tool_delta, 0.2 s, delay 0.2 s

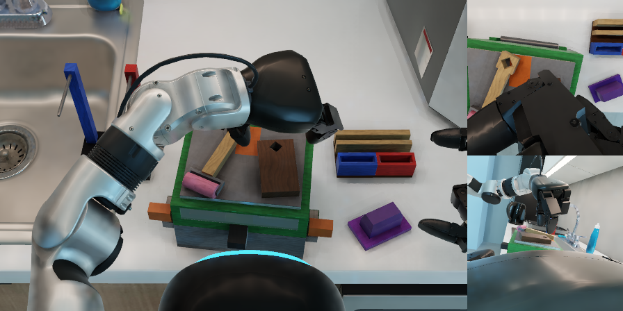R 214 618 425, -96 -15 25, 28 -23 93, 96, tips -43 24 119, -49 133 115, -61 44 48. L 43 608 468, -4 100 1, 100 4 1, 64, tips 43 49 124, 46 122 118, 60 45 48. Camera 757, -1 81 59, 100 2 0

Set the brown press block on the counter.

L501501519500500500497t500500500i500500500
